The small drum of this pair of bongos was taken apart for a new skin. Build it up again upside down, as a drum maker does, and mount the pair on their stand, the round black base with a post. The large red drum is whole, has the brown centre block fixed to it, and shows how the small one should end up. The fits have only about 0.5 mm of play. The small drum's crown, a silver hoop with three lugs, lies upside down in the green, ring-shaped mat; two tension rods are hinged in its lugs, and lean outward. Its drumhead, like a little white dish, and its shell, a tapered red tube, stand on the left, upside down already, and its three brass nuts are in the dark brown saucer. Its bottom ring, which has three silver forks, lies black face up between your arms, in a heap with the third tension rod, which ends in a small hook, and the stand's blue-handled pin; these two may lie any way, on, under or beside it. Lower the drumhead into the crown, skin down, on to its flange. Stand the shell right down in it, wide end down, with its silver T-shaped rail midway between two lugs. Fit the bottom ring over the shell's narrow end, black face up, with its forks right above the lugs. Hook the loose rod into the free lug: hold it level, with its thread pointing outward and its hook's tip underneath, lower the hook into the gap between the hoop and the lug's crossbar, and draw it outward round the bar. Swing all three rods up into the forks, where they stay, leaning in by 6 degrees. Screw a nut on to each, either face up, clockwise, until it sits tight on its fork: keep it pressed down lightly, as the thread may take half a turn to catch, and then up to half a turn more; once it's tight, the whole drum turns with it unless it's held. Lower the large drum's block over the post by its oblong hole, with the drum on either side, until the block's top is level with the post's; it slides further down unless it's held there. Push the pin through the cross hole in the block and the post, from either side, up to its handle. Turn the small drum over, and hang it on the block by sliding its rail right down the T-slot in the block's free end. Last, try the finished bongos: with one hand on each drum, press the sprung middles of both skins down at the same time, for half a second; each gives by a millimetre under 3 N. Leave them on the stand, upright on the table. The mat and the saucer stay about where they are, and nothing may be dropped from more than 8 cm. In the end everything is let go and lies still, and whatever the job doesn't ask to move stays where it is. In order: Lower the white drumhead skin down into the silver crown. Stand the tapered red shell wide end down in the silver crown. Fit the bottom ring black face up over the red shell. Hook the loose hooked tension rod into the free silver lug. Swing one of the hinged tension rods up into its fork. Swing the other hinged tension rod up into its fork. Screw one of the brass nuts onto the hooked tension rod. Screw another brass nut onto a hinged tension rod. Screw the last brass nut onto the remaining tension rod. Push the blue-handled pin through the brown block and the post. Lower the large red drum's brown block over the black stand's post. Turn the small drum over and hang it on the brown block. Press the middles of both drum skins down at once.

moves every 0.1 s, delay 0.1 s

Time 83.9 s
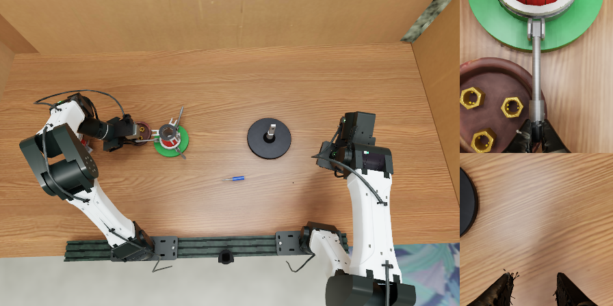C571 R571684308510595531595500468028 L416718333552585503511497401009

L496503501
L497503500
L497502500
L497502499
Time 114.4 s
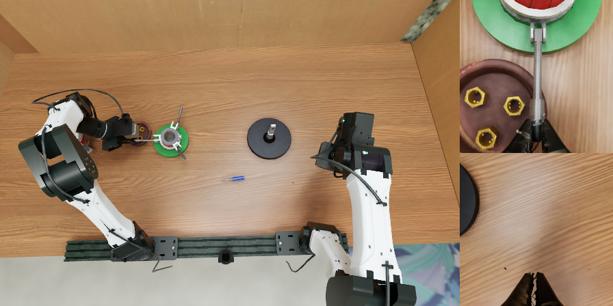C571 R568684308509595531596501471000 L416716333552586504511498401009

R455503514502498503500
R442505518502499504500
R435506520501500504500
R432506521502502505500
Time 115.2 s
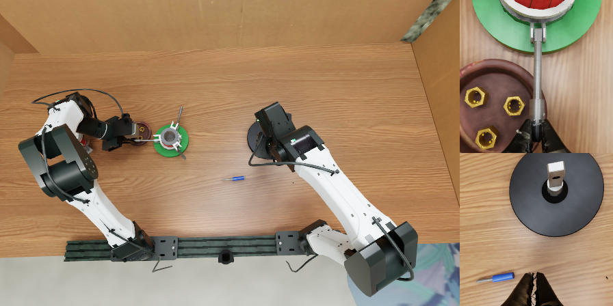C571 R521685318491593535599514490000 L416716333552586504511498401009

R430508522502501504500
R429509522502500504500
R428509521502499505500
R428509521502498504500
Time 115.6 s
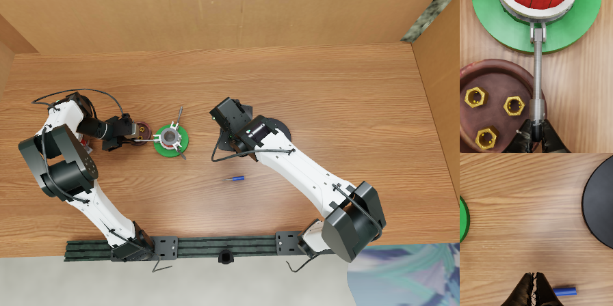C571 R495687325482592535598520496000 L416716333552586504511498401009

R427510521502497504500
R427511521502497504500
R427513520501496504500
R430513518501496504500
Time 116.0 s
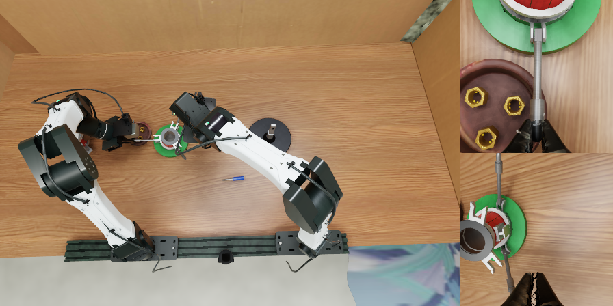C571 R469688332474589536596527503000 L416716333552586504511498401009

R434514516500496504500
R446519512499497502500
R454523510499497502500
R472529505
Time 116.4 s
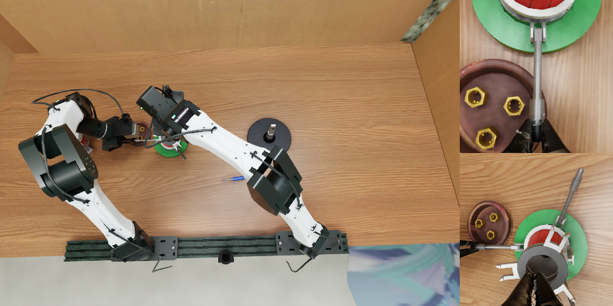C571 R448689337467587537594532509000 L416716333552586504511498401009

R486534502
R494527500
R498522498
R501522497498501497500
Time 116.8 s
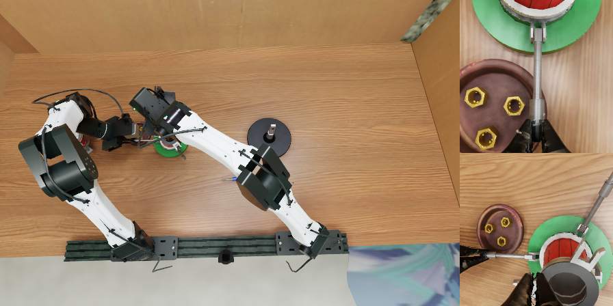C571 R445692338465586537594534510000 L416716333552586504511498401009

R501522497498501497500
R501523496498501497500
R502521496498501497500
R502515498498501497500
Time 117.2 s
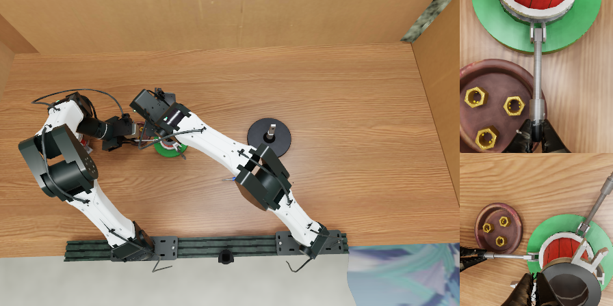C571 R445696337466587536594533510000 L416716333552586504511498401009

R502507500
hold
R501497501
R501497501
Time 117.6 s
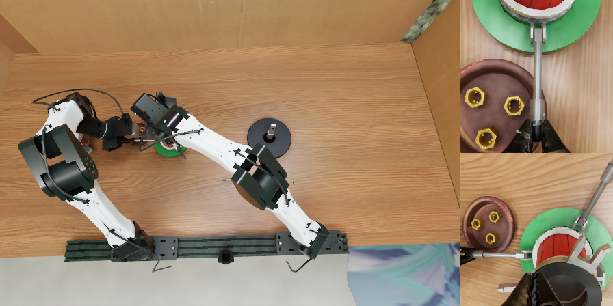C571 R445699337467588535595531509000 L416716333552586504511498401009

R501497501
R501497501
R501497501
R500497501
R500497501
R500496501
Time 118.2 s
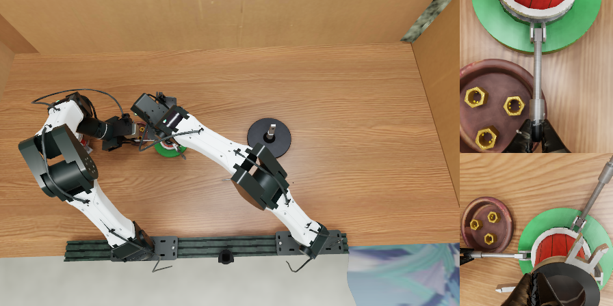C571 R445699337468588535595531508000 L416716333552586504511498401009

R499497501
R502496502502500500500
R504495503502501499500
R504500502
R503505501501500498500
R503507500
R503509500499500498500
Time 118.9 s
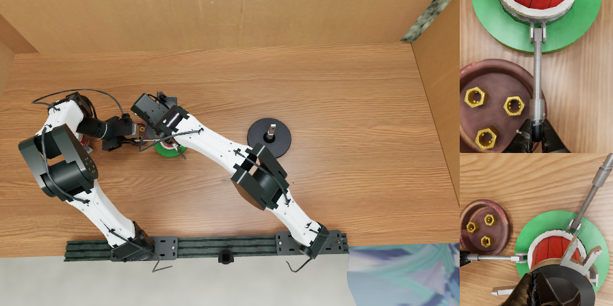C571 R446699338470588537595529508000 L416716333552586504511498401009

R502511499
R502511499
R502513499
R502514499498500497500
R502513499498500497500
R502512500
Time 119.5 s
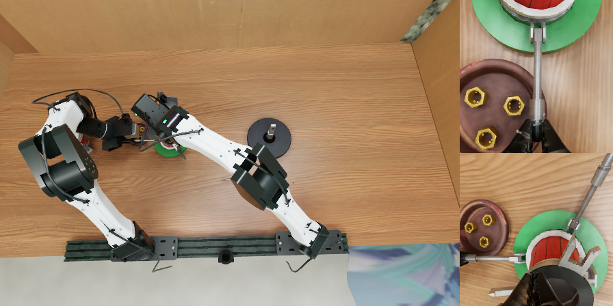C571 R447700337471589536596528508000 L416716333552586504511498401009

R500509501
R500506501
R500506501
R499505501
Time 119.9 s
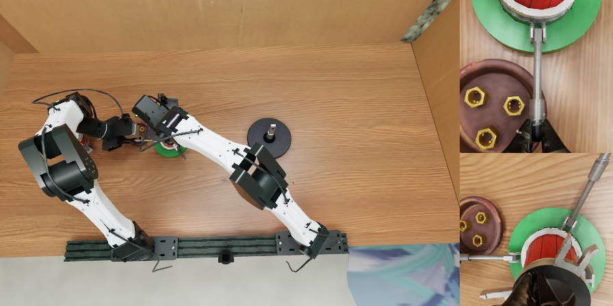C571 R447702337472589535596527508000 L416716333552586504511498401009

R499503501
R500503501
R500502500
R500502500
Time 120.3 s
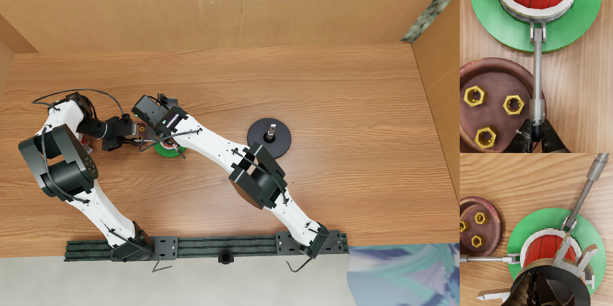C571 R446702337472589535596527508000 L416716333551586504511498401009

R500502500
hold
R500498500
R500497500
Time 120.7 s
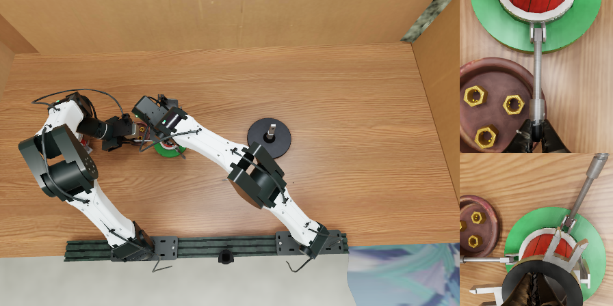C571 R447703337473590535596527507000 L416717333551586504511498401009

R500498500
R500498500
R499498501
R498499502501500501500
R498500503
R497501503502500501500
R497502504
R497503504
R499504503
R498503502
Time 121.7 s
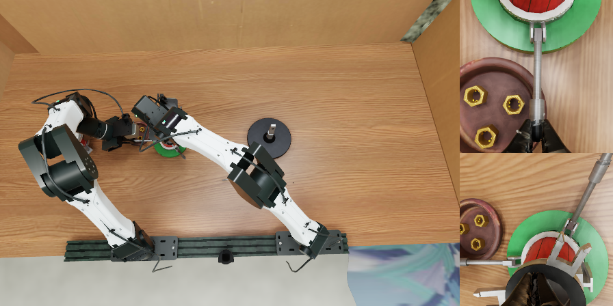C571 R446703338472589536596528508000 L416717333551586504511498401009

R498503502
R498503502
R498503502
R499503502
R499503501
R499504501
R499504500
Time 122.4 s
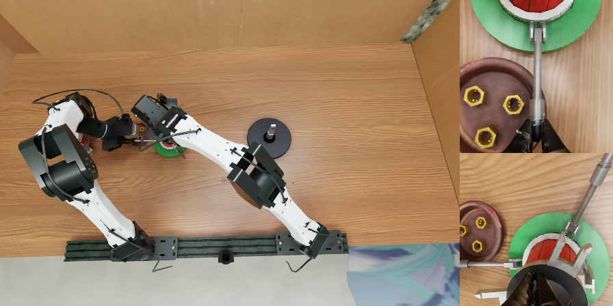C571 R445702339471588537596528508000 L416717333551586504511498401009

R500504499
R501504499
R501504499
hold
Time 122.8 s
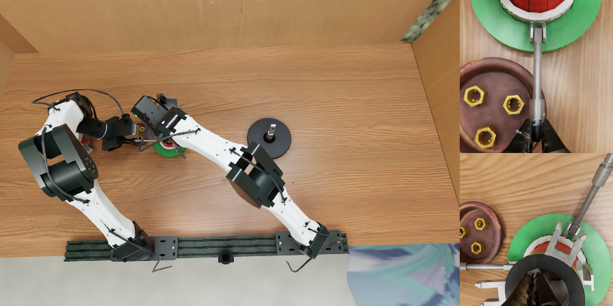C571 R445705339473589536596527507000 L416717333551586504511498401009

R500493499
R500492499
R500492499
R500486499502500503500
R499480499503500504500
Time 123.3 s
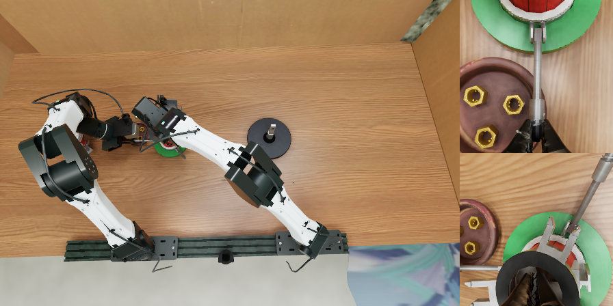C571 R445706339472589536596527507000 L416717333551586504511498401009

R500473499503500505500
R500464500504500506500
R499458500505500507500
R499458500505500507500
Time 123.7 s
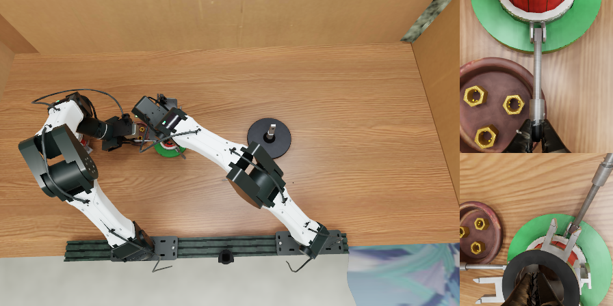C571 R445701339470587538595529508000 L416717333551586504511498401009

R500469499504500505500
R500479499502500503500
R501485499
R501486499
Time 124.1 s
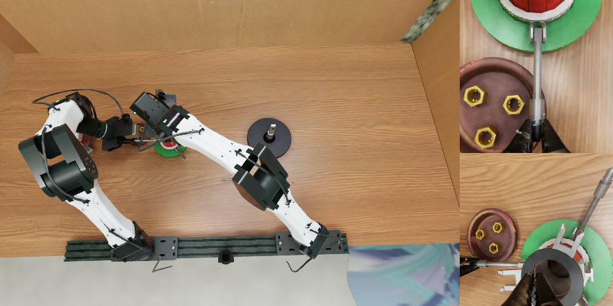C571 R445697339468586540594532509000 L416717333551586504511498401009

R501487499
R501486499
R501487500
R500487500
R500491500
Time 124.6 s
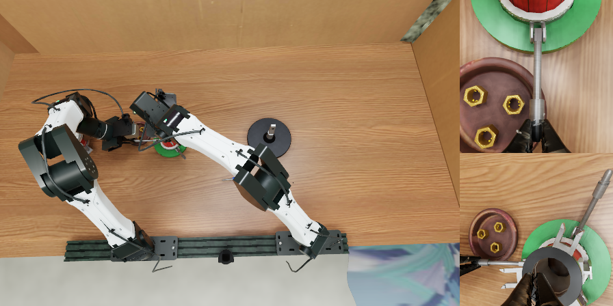C571 R445694339467585540594532509000 L416717333551586504511498401009

R499496500
hold
hold
hold
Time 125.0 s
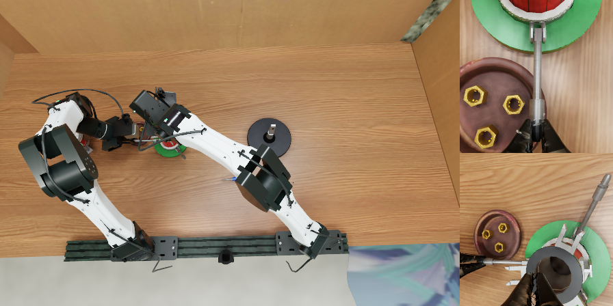C571 R445693339466585541594533509000 L416717333551586504511498401009

R509500499
R520499498500502499500
R536499491499503498500
R549498490499505497500
R564499488498507495500
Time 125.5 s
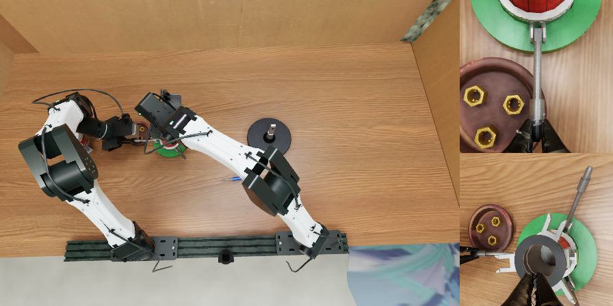C571 R454692335468586540595532507000 L416717333551586504511498401009

R572500487498508494500
R578502485497508493500
R580503484497508492500
R580504483497508492500
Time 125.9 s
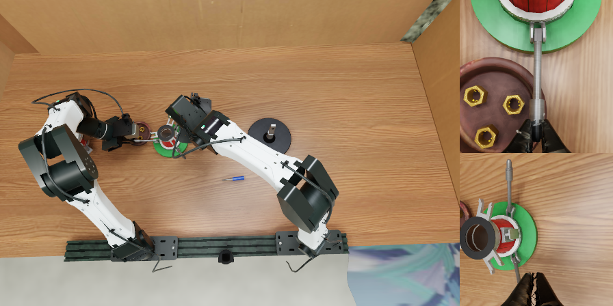C571 R478688330475588540596527498000 L416717333551586504511498401009

R580506481497507491500
R579507481497507491500
R579507481496507491500
R579507481496506491500
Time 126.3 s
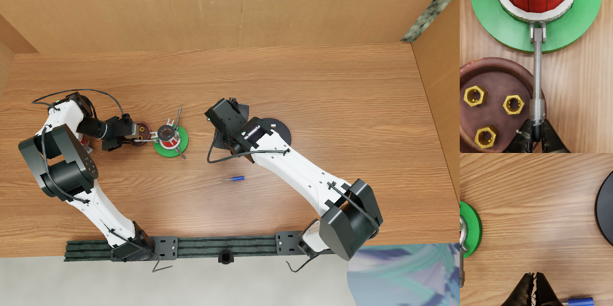C571 R504686324484591539597522489000 L416717333551586504511498401009

R578507480496506491500
R577508479496505491500
R575508478495504491500
R575509478494504491500
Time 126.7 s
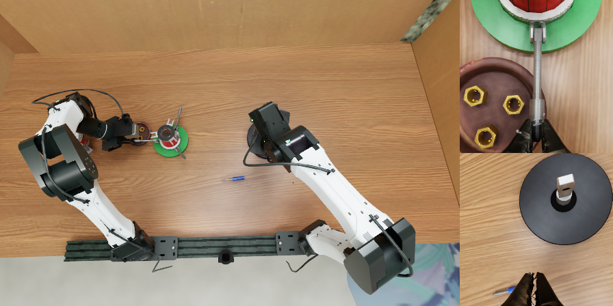C571 R531684318495592539596514478000 L416717333551586504511498401009

R573509478494503492500
R567509478493501493500
R561510479493500494500
R550511482493498495500
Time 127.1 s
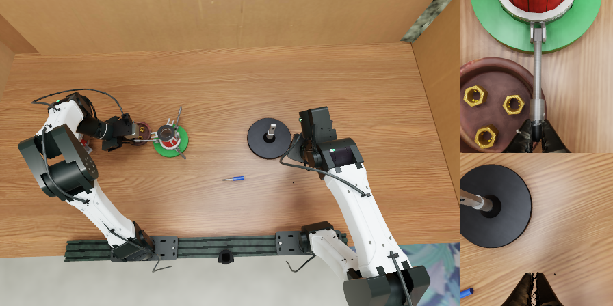C571 R557682313507592538594506467000 L416717333551586504511498401009

R541512483493497496500
R530512486493496498500
R523512488493496499500
R511513492494495501500
